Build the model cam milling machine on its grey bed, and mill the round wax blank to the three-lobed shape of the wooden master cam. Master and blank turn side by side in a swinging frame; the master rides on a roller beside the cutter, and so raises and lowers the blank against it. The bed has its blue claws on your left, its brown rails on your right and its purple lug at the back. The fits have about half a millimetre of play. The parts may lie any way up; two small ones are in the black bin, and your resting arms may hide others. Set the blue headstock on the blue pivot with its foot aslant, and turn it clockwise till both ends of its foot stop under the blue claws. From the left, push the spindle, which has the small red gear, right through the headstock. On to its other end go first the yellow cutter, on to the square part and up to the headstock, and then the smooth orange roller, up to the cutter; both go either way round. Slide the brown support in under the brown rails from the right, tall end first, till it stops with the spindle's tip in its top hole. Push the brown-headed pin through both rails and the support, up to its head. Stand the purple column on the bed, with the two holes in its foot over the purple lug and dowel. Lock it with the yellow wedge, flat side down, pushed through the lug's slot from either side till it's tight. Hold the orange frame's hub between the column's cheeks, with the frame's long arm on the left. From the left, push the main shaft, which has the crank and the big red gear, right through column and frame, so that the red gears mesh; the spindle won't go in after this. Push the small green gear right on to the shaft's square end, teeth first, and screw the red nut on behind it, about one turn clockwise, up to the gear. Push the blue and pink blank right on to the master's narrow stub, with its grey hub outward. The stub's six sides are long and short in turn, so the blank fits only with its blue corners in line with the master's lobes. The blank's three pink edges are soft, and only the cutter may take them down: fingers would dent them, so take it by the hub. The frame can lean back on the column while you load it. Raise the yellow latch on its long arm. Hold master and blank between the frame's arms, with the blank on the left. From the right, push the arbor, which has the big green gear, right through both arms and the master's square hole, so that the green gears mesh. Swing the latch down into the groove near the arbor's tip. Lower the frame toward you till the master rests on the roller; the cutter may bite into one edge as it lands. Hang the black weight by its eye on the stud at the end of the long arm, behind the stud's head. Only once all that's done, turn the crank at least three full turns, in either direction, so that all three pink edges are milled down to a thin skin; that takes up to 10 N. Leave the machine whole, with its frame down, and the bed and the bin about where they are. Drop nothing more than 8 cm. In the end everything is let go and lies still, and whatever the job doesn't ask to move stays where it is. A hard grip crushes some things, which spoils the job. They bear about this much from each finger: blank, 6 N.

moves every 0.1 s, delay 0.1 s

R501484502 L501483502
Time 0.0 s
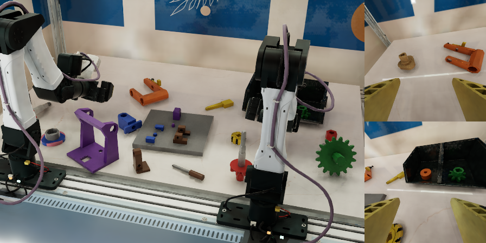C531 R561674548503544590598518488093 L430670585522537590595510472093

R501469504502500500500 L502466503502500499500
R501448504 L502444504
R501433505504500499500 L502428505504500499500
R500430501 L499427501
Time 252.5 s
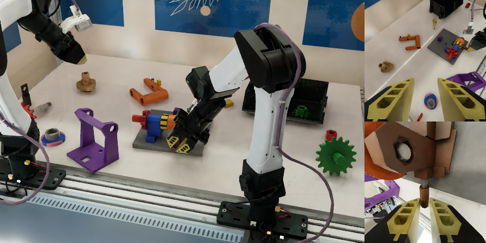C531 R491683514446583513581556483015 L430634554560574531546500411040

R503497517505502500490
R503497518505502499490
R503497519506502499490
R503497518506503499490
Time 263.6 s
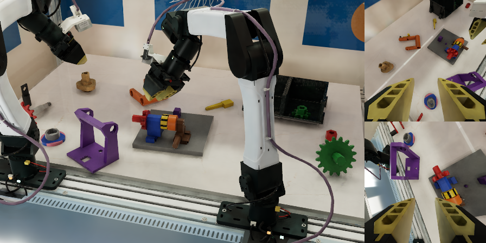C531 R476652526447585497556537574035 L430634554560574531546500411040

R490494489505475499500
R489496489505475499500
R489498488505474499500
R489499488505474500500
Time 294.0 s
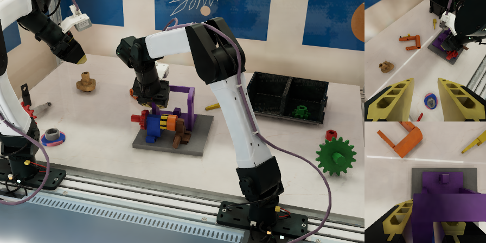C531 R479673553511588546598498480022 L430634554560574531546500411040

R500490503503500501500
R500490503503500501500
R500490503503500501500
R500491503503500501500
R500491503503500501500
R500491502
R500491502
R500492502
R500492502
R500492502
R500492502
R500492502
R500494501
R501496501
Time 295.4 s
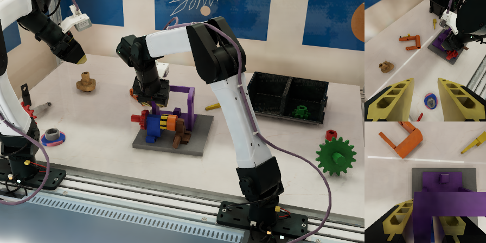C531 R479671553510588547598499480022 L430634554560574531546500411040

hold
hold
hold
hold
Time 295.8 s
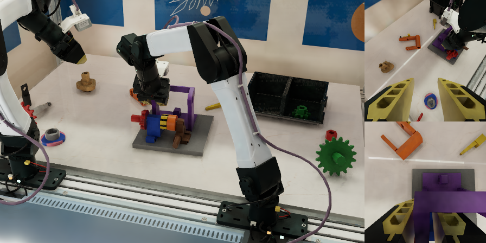C531 R479670553510587548598499480022 L430634554560574531546500411040

R498491495
R497480489
R496462483
R493446478
R493447480497501498500
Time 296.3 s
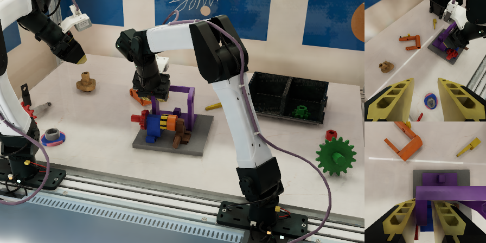C531 R478661551510587549598500480022 L430634554560574531546500411040

R498457483494502495500
R513477497492508494500
R528501508490513492500
R533524513488515491500
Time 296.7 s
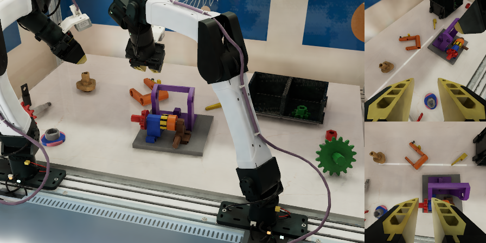C531 R475641551506584553597506478022 L430634554560574531546500411040

R536539521489517492500
R532542526492517494500
R527541530495517497500
R526543530496517498500
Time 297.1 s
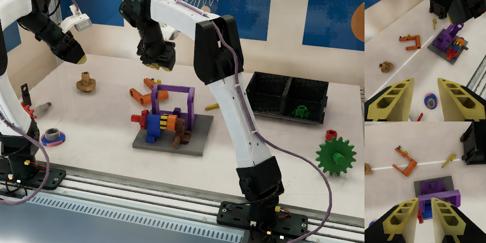C531 R486646560518586547592502461022 L430634554560574531546500411040

R529544528496517498500
R530544527497517497500
R531541527498518498500
R533539528499518499500
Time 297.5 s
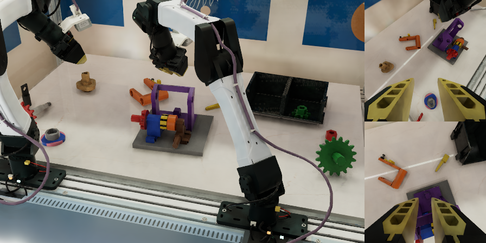C531 R495653567526587543586500448022 L430634554560574531546500411040

R529534523499516499500
R531535521499516499500
R531537521499516499500
R529538519499515498500
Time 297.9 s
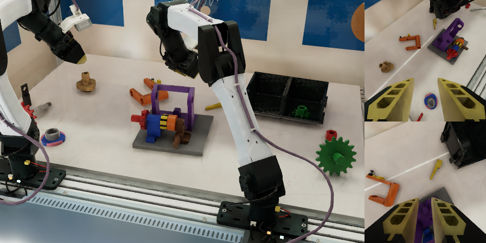C531 R506658574532586539575502434022 L430634554560574531546500411040

R531543519498515498500
R532546518497515498500
R534548519498515498500
R527543515497512498500
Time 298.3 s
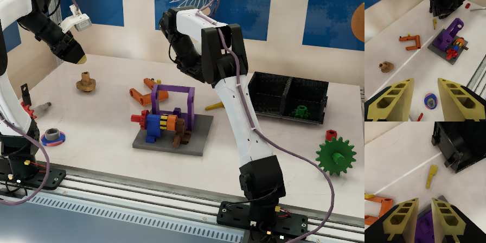C531 R514664579538586536567502426022 L430634554560574531546500411040

R525541511497511498500
R521539509497509499500
R520538508497509499500
R520538507497508498500
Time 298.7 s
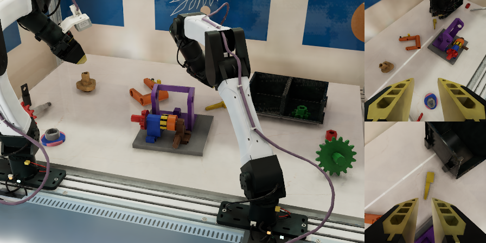C531 R522670582541585533559502420022 L430634554560574531546500411040

R518539505496507498500
R515536504496506498500
R513535502496506498500
R510533500495505498500
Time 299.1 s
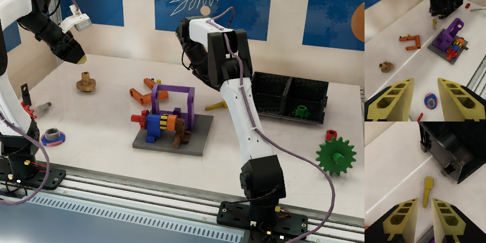C531 R526673584543585531555503416022 L430634554560574531546500411040

R511530500496504498500
R512527500496504499500
R514525501497504499500
R515525499496505499500
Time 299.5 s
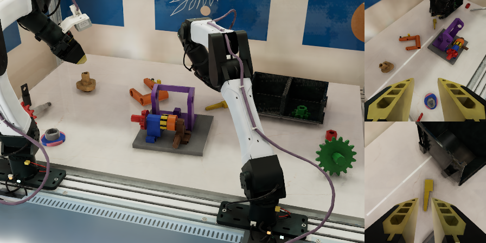C531 R528674585543585531553504415022 L430634554560574531546500411040

R512526497495504498500
R508526496495503498500
R506526496495502498500
R505526496495502498500
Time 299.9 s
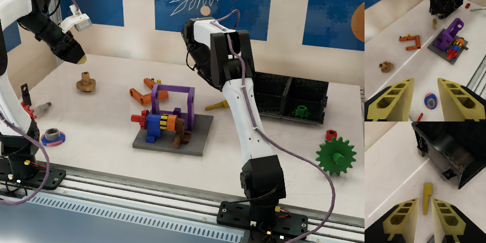C531 R530674586544584531551505414022 L430634554560574531546500411040

R505526495494502499500
R505525495494502499500
R505525495494502499500
R504522495495501499500
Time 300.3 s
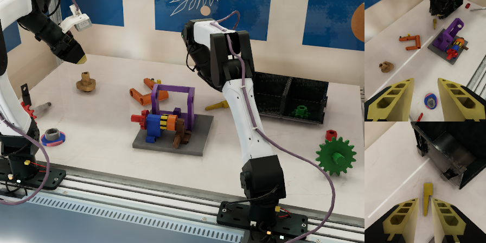C531 R530676586544584530551504414022 L430634554560574531546500411040

R502513496497501499500
R500503499
R499498501
R499497502
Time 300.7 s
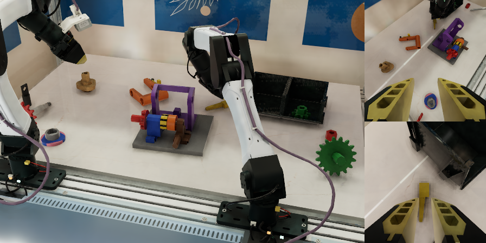C531 R531681585546585526550500413022 L430634554560574531546500411040

R499497502
R499497502
R499497502
R499497502
R499497502
R499498502
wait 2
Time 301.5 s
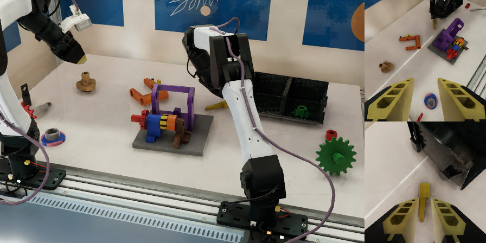C531 R531680585546585527549501413022 L430634554560574531546500411040

hold
hold
R500500500500499500534
R500501500499499500534
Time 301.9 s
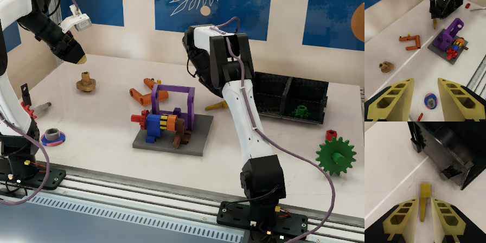C531 R531680585546585527549501413037 L430634554560574531546500411040

R500501499499499500518
hold
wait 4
R501511499497499500500
R502520499496499499500
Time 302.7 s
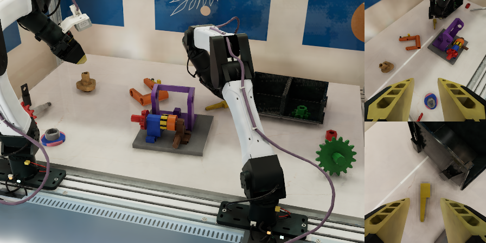C531 R531680585546585527550501413055 L430634554560574531546500411040

R503521499495499499500
R504522501496499500500
R505518503497499500500
R505510504
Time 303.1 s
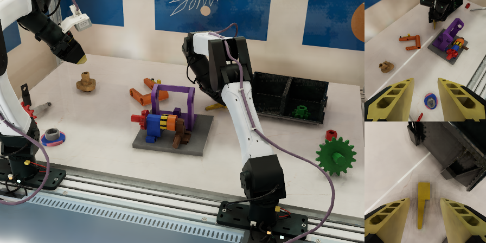C531 R532687585546585524551496414055 L430634554560574531546500411040

R506505505500501501500
R506501506502501502500
R507500507502501502500
R508502506502501502500
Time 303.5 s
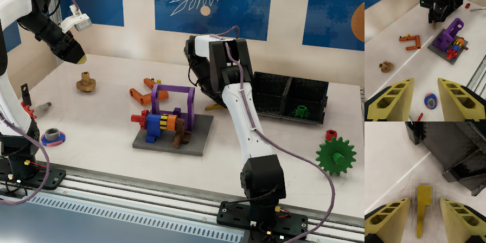C531 R533688586547585524551497414055 L430634554560574531546500411040

R508501505502501502500
R507501505503501502500
R506504503
R505504502
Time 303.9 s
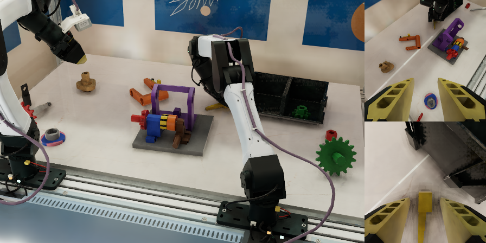C531 R536690588547585525550498413055 L430634554560574531546500411040

R503500503
R503499501
R502499499
R502499499
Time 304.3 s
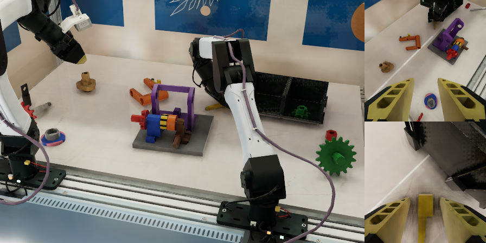C531 R536690588547585526550499413055 L430634554560574531546500411040

R501499498
R501499498
R501499498
R501499498
R501499498
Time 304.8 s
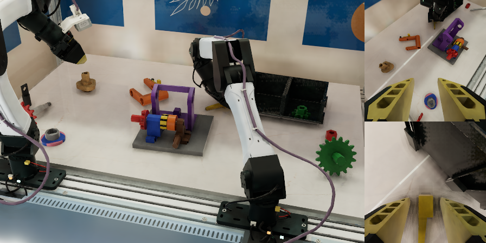C531 R536690589547584526550500413055 L430634554560574531546500411040

R501499499500500499460
R501498501501500497460
R500498501501500498464
R499498500500500498477
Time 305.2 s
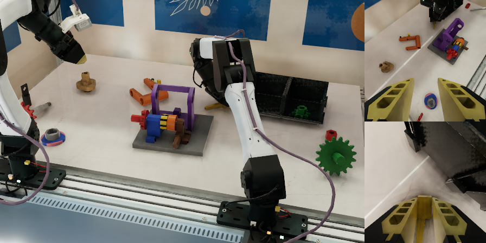C531 R537690589547584527550500413024 L430634554560574531546500411040

R499482501501500499477
R499466501502500499477
R499466500501500500490
R498470501500500501490
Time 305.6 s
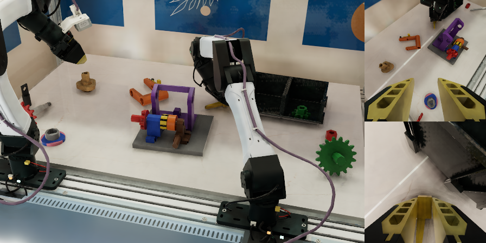C531 R537688589547584527550500413024 L430634554560574531546500411040

R498478499
R498485499
R498494497
R498496498
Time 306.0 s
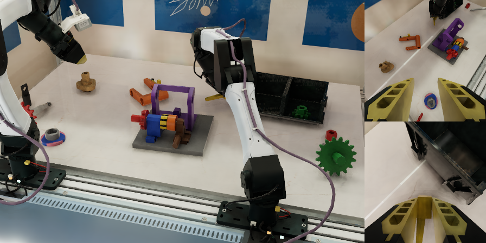C531 R537683589546584527550501413024 L430634554560574531546500411040

R498495500
R498497500
R498501499
R498503499
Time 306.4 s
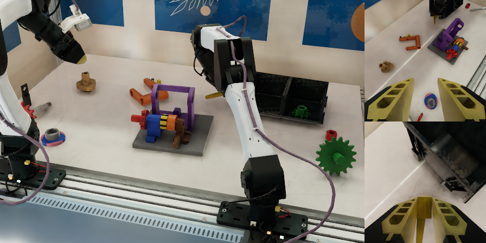C531 R537681589546585527550500413024 L430634554560574531546500411040

R498503500
R498503501
R498504500
R499503500
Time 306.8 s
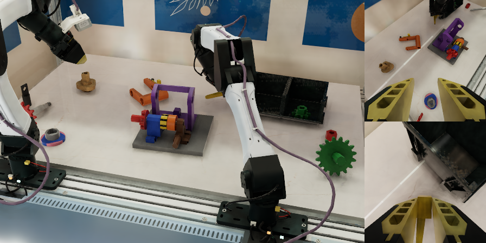C531 R537681589546585526550500413024 L430634554560574531546500411040

hold
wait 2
R492491507507501505490 L506505505501503499500
R483481515512502510490 L512510510502506498500
R473473518516501516490 L517513517505508497500
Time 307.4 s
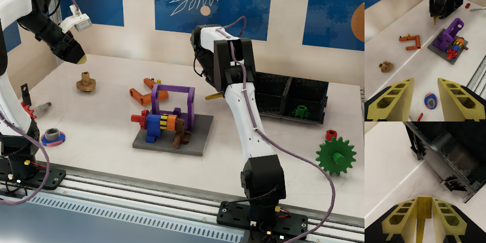C531 R536682589545585526549501413024 L431634555560574531546500411040

R464462521518500520490 L520514521509509496500
R468461518517500517490 L516509516509508496500
R462457517517499520490 L516508519512508496500
R457454519518498523490 L518508523514509495500
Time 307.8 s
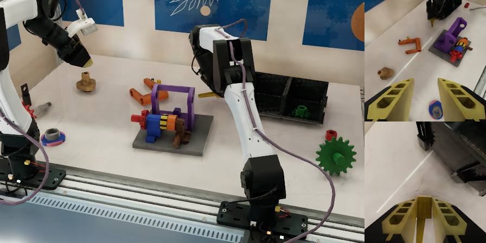C531 R530682592535589531548511413024 L434638559563571531541503409040

R452452520518497527490 L522513526515510495500
R449453520517497528490 L523513527516510495500
R447453518516496529490 L524511526518510495500
R446450518516495530490 L524508524519510495500
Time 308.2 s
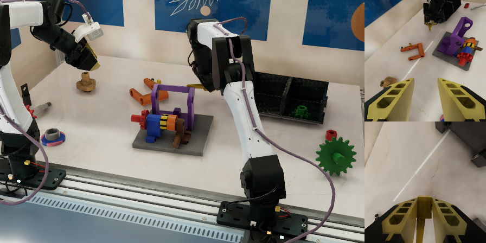C531 R519679595516591538544528415024 L439643565568565533535512407040

R446447517516495531490 L524508522520511495500
R445445515515494531490 L523507521520511494500
R445447513514493531490 L523507518520511494500
R444452510513492531490 L523506516520510494500
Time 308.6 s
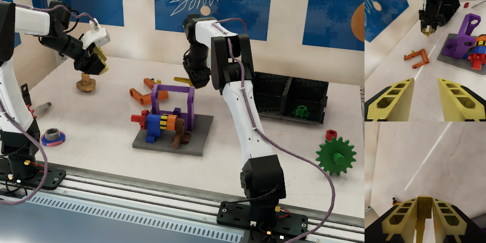C531 R505675598490590543537544418024 L444648572574557537527525407040

R444455508513491531490 L524505513520510494500
R444456508513491532490 L524504512520510495500
R444452508514490532490 L523503510520510495500
R444449508515489533490 L523503508520510495500
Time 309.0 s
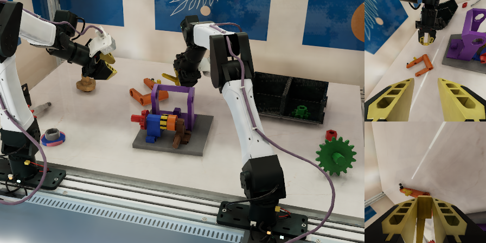C531 R493676598467584543530552420024 L450651575579548538520538410040

R445446504515488533490 L523503505520510494500
R445443501516487533490 L523503503520510494500
R447441497516485532490 L521501501520510494500
R458440499515488525490 L515497500516507496500
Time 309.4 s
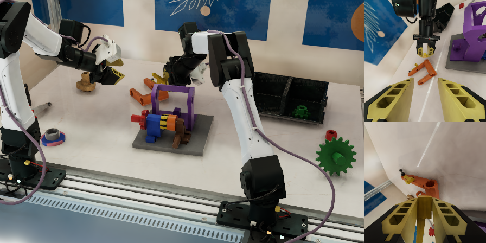C531 R482677597448575541522559422024 L455654575583541538516548414040

R462438498515488524490 L513496499515507496500
R470440498515490520490 L511495499512505497500
R472448494513489520490 L510498497511505497500
R473452492512488519490 L508499496511504497500
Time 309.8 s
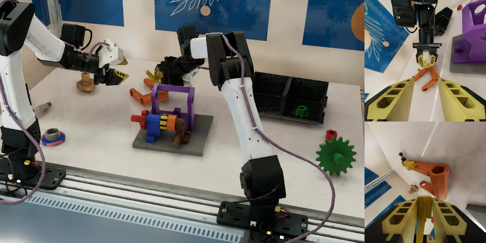C531 R475674595434564539518564425024 L458654576586534538513557419040

R474454491511488519490 L506499496510504497500
R478456493511489516490 L507498498508502497500
R482459494510491514490 L508497501507502498500
R484462496510492512490 L508497502506501498500
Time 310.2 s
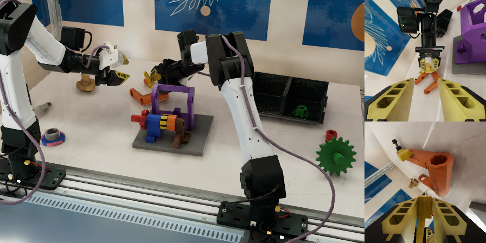C531 R471674593425556535515567427024 L459653576588529539513563424040

R486467496509493511490 L507499503504500499500
R488470496508493510490 L507498504504499499500
R489473495507493509490 L506497504504498499500
R490474496507494508490 L505498505503498499500
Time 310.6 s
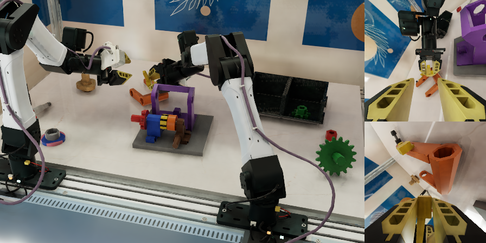C531 R469673593422553534514568428024 L460653576588528538512564425040

R491475497507495508490 L503498505503497499500
R492475498507495507490 L502500505502497499500
R493476498507496507490 L502500505501497499500
R493475498507496506490 L502500504
